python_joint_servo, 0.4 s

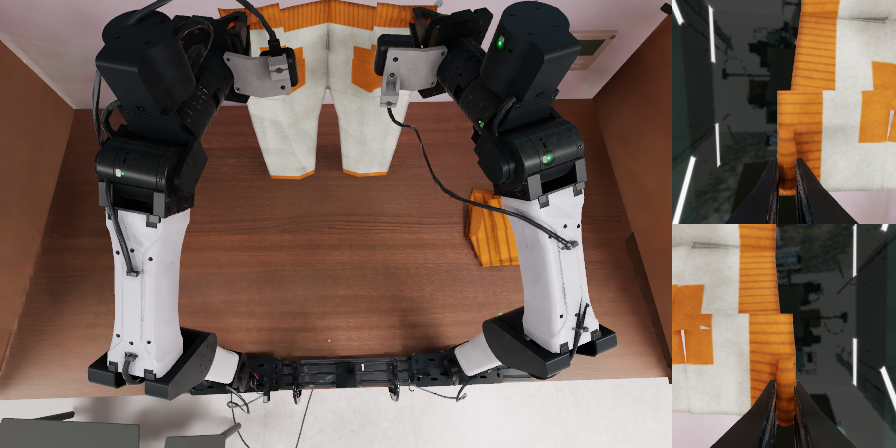R joints 18 98 132 -41 -3 -86, 442 -95 559, 93 35 -11, 13 -3 99, 12. L joints -14 96 132 -43 3 86, 437 139 564, 95 -27 -12, -13 -4 -99, 11. Camera 27 30 901, 36 -2 -93, -3 -100 1
right.servo_j([0.308, 1.717, 2.310, -0.712, -0.046, -1.500])
right.gripper.move(0.012)
left.servo_j([-0.239, 1.668, 2.297, -0.743, 0.051, 1.503])
left.gripper.move(0.011)

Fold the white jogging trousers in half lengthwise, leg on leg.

right.gripper.move(0.000)
left.servo_j([-0.239, 1.668, 2.298, -0.743, 0.051, 1.503])
left.gripper.move(0.000)
